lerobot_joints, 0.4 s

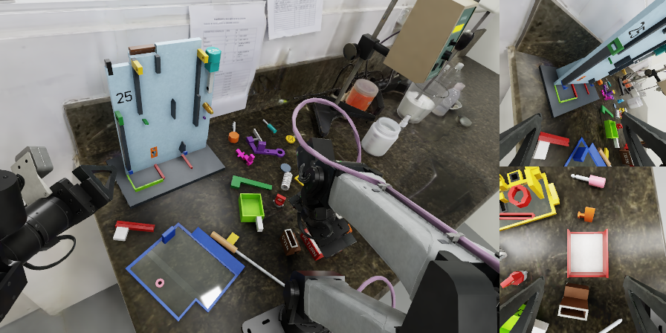R joints -21 58 29 -49 26 65, 134 -360 87, 2 -47 -88, -100 -3 0, 89. L joints -21 78 21 35 17 -43, 327 53 151, 73 -59 -34, -21 -67 72, 90. Camera -34 6 597, 54 -41 -74, -41 -89 20
{"right_j1.pos": -21.0, "right_j2.pos": 58.3, "right_j3.pos": 29.5, "right_j4.pos": -49.3, "right_j5.pos": 25.8, "right_j6.pos": 64.8, "right_grip.pos": 99, "left_j1.pos": -20.8, "left_j2.pos": 77.6, "left_j3.pos": 21.3, "left_j4.pos": 35.2, "left_j5.pos": 17.3, "left_j6.pos": -43.1, "left_grip.pos": 100}

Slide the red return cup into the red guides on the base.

{"right_j1.pos": -15.5, "right_j2.pos": 60.0, "right_j3.pos": 26.5, "right_j4.pos": -48.2, "right_j5.pos": 29.4, "right_j6.pos": 72.3, "right_grip.pos": 100, "left_j1.pos": -20.8, "left_j2.pos": 77.6, "left_j3.pos": 21.3, "left_j4.pos": 35.2, "left_j5.pos": 17.3, "left_j6.pos": -43.1, "left_grip.pos": 100}
